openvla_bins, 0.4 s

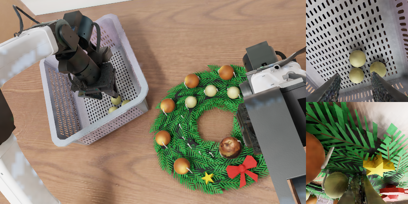R 206 85 695, 1 48 88, 18 86 -48, 0. L -121 -21 876, 35 47 81, 93 -11 -35, 39. Camera 699, -39 -48 -79

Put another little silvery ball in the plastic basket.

128 128 128 128 128 128 0 128 125 121 129 130 131 107
